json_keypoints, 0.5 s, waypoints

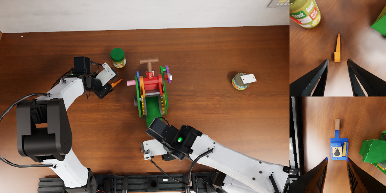R 138 -42 62, 5 14 -99, 98 20 8, 44. L 417 195 25, 32 -38 -87, -76 -65 0, 43. Camera 67 31 785, 36 0 -93, -2 -100 -1
{"right": {"points": [131.4, -58.5, 180.6, 106.1, -48.8, 59.4, 169.0, -35.7, 64.4]}, "left": {"points": [378.2, 240.7, 129.6, 392.6, 174.9, 25.5, 440.6, 216.0, 25.3]}}

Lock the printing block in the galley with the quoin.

{"right": {"points": [131.3, -58.5, 180.9, 105.5, -48.9, 59.5, 169.7, -35.5, 64.8]}, "left": {"points": [384.3, 235.3, 120.6, 399.9, 169.2, 16.9, 446.6, 210.4, 16.4]}}
